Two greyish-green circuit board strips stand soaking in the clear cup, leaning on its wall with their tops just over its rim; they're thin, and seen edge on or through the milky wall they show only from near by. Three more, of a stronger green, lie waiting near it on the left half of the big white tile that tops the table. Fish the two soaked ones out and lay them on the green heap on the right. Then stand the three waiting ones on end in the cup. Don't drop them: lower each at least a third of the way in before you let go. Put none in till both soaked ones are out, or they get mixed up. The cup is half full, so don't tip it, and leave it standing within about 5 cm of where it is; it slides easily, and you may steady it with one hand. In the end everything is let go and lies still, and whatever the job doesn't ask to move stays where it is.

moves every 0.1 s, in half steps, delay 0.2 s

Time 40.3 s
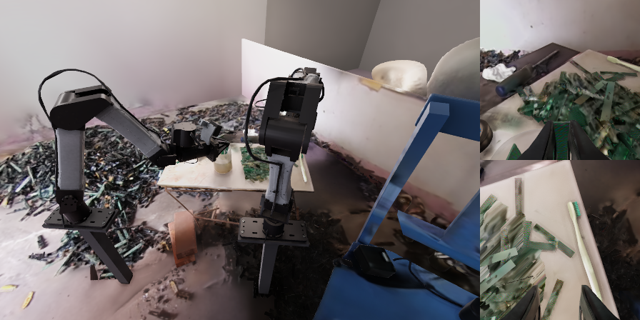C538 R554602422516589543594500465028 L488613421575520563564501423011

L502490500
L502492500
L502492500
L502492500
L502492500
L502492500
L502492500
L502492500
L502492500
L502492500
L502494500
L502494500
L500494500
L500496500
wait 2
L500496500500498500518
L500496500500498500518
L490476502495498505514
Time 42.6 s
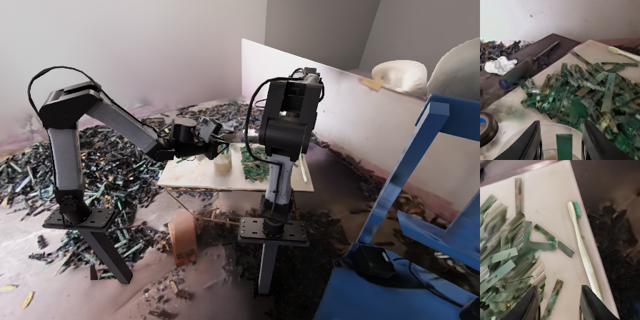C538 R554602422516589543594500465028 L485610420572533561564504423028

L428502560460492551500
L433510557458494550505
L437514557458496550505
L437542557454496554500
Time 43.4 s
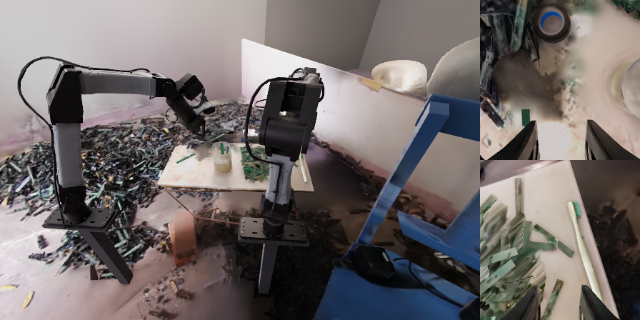C538 R554602422516589543594500465028 L457613436522593530567508426033

L447630545448494537500
L466622527464498523500
L482614513480500511500
L490576499489502506500
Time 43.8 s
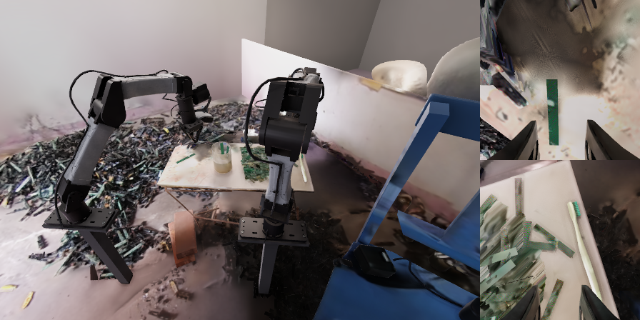C538 R554602422516589543594500465028 L449627443502600506570503428033

L486556488489502508500
L482550487489502508500
L482548487489502508500
L482546487488502510500
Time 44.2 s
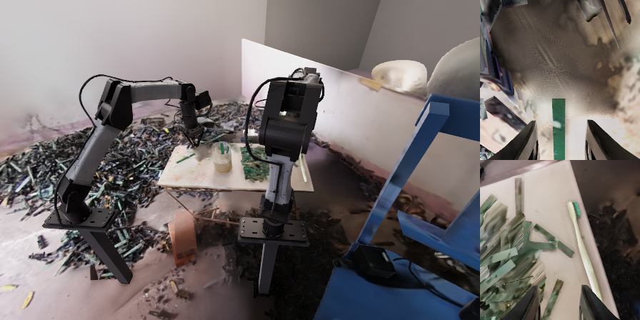C538 R554602422516589543594500465028 L449633446502600504570502428033

L481542489489502508500
L483540489489500508500
L485534492491500507500
L488518496495500505500
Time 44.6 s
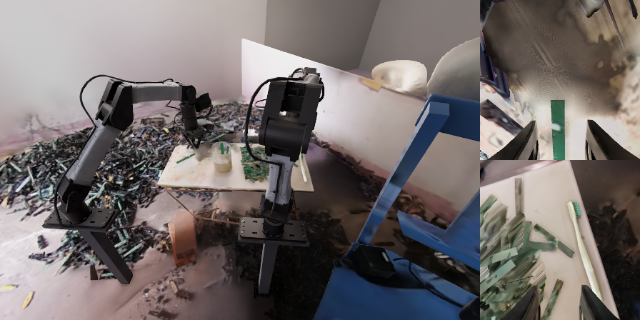C538 R554602422516589543594500465028 L448636445500600501569501427033

L494504499
hold
hold
hold
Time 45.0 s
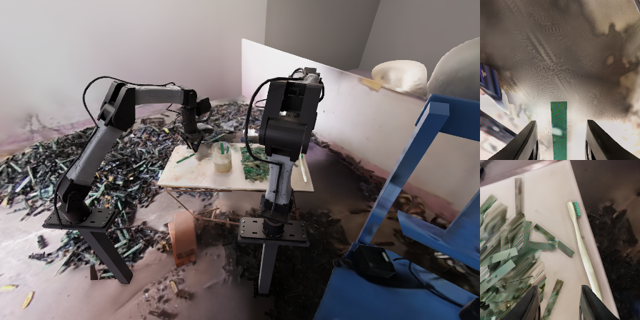C538 R554602422516589543594500465028 L447639444498600499569501427033

hold
L498518502
L494538501
L490546497
L491538495
L496520499
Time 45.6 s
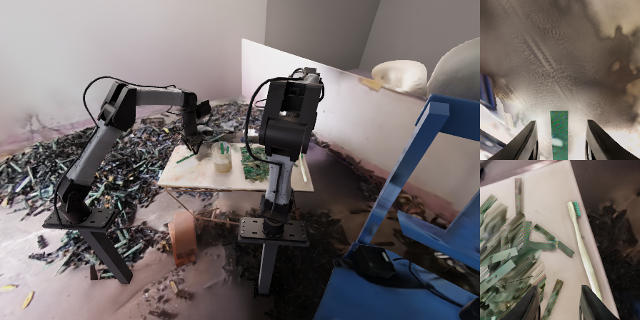C538 R554602422516589543594500465028 L446644444498600499569501427033

L498512498
L498512498
L498512498
L498512498
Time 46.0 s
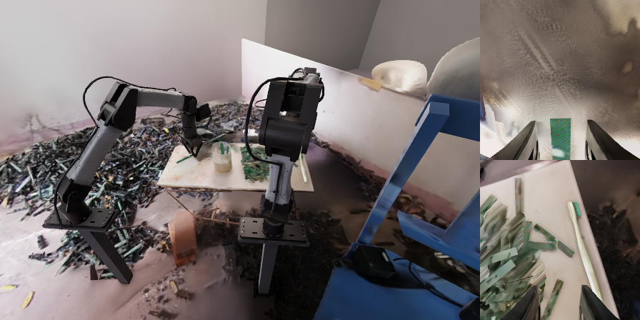C538 R554602422516589543594500465028 L446645443498600498569500427033

L498512498
L498512498
L498512498
L498512498500498500468
L498512498500498500468
L496508497500498500490
L496508497500498500490
L496508497500498500490
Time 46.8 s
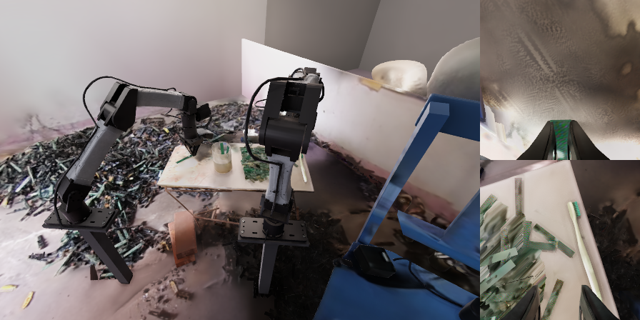C538 R554602422516589543594500465028 L446645444498600499569500427011

L498476498505500497490
L500444498507500495490
L511396496524506475490
L525350496543510454490
L538306491560514438490
L541294482562518435490
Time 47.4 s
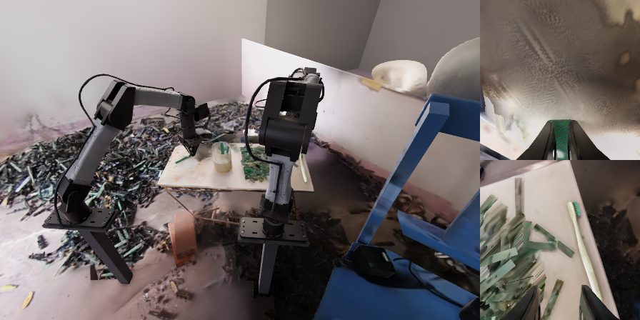C538 R554602422516589543594500465028 L446642443503600503568501427011

L548314463553520441490
L559338446542520448490
L574352436533520454490
L581354431529516458490
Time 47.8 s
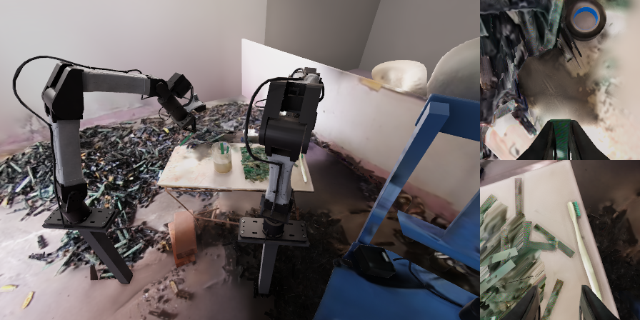C538 R554602422516589543594500465028 L453612444537586536564504423011

L587352430527514457490
L590350428525510455490
L598380428528510446490
L609404423530510438490
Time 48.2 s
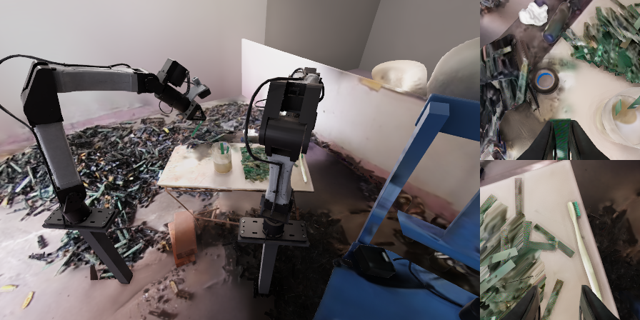C538 R554602422516589543594500465028 L469591434560567543555504417011

L580490423520508450490
L556566434509506465490
L523610457501500482490
L506626473495498493490
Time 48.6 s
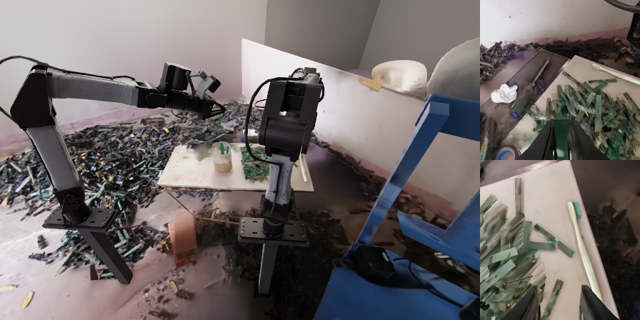C538 R554602422516589543594500465028 L487584424581534547549503413011

L497626479494496501490
L497614481494498501490
L499584482
L500564484
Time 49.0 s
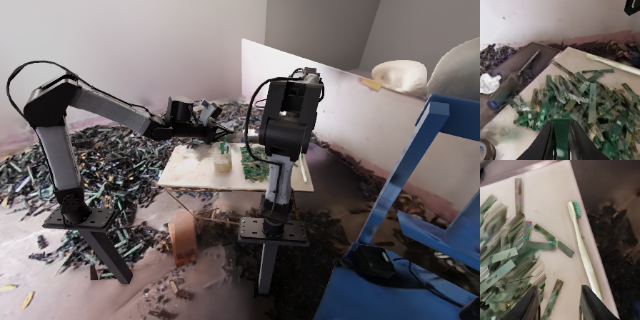C538 R554602422516589543594500465028 L488603422582532547550501413011

L502530486
L502508486
L502496486
L504492486
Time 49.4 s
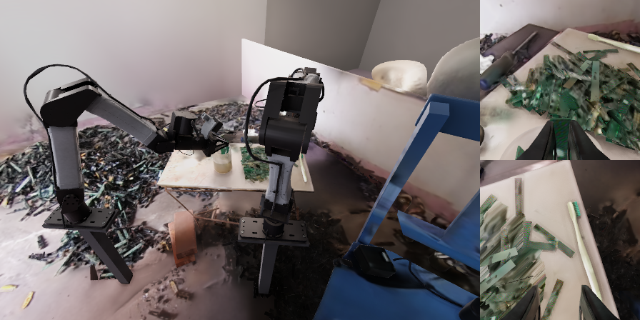C538 R554602422516589543594500465028 L487614422581535547550501413011

L502494486
L502494486
L501494490
L501492496
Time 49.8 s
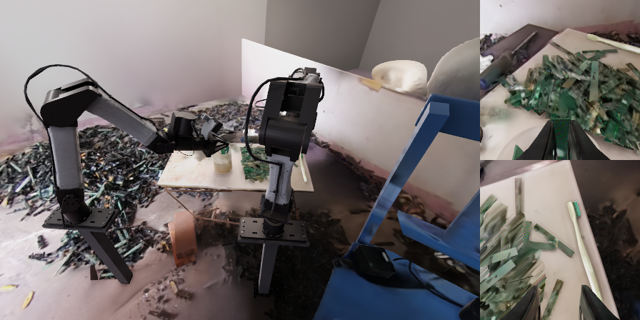C538 R554602422516589543594500465028 L487614421581534547550500413011

L500490498
L500490498
L500492498
L500490500
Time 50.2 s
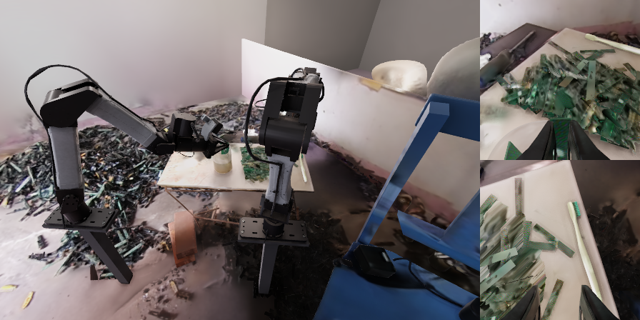C538 R554602422516589543594500465028 L487614420581534547550499413011

L500492500
L500492500
L500492500
L500492500
L500492500
L500492500
L500494500
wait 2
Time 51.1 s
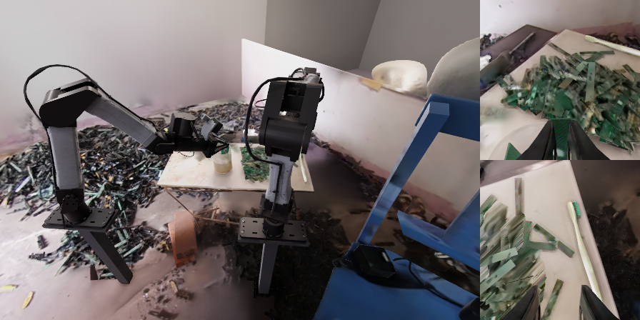C538 R554602422516589543594500465028 L487613420582533547550499413011

hold
hold
L500500500500500500518
L500500500500500500518
L492478497500500502513
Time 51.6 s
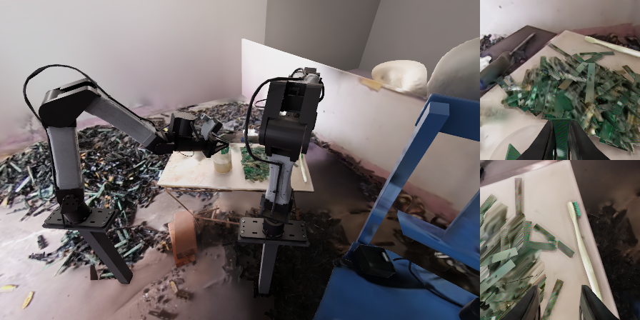C538 R554602422516589543594500465028 L487613420582533547550499413015

L487456492499500504500
L461436478491500517500
L442424467483500530500
L439410465481500532500
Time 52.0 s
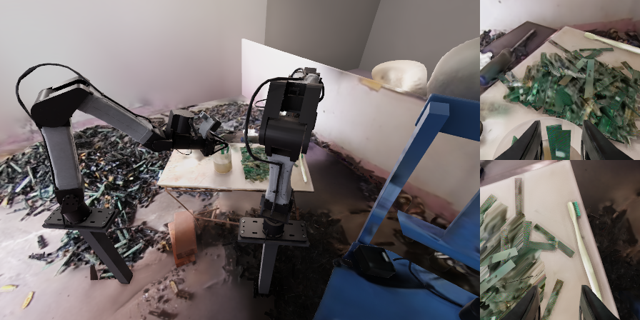C538 R554602422516589543594500465028 L484612418580539546550500414028

L448398468484500526500
L463418474487500520500
L475442480489500517500
L493466493495500507500
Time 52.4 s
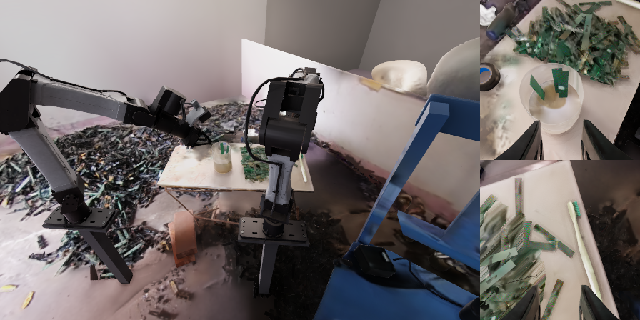C538 R554602422516589543594500465028 L470602411566564539550501413028

L506476501
L510482503
L510484503
L510484503
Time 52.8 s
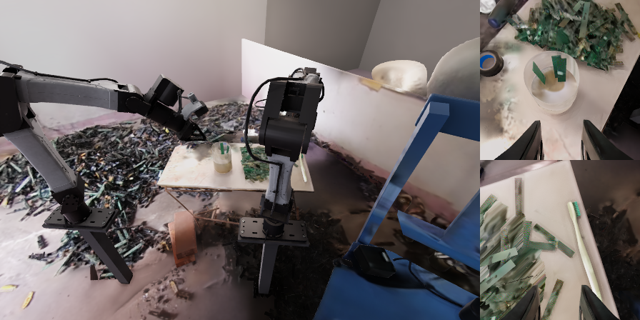C538 R554602422516589543594500465028 L467598409562569536550501413028

L510484503
L508490501
L504500501
L502506500
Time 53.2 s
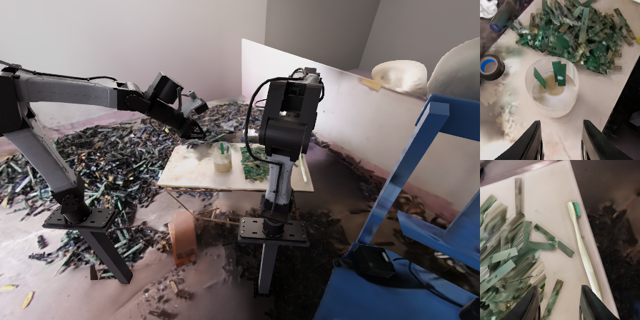C538 R554602422516589543594500465028 L468596409563568537550501413028

L502506500
L502506500
L502506500
L502506500
L502508500
L502506500
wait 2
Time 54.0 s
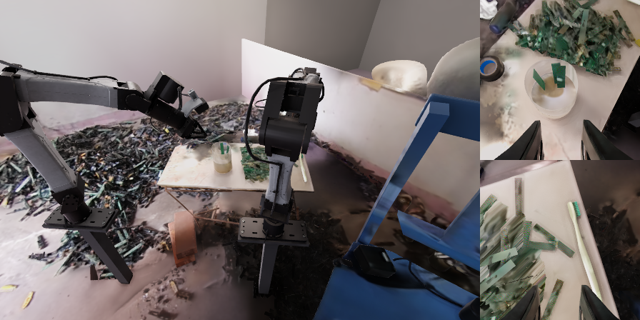C538 R554602422516589543594500465028 L468596409563568537550500413028

hold
hold
hold
hold
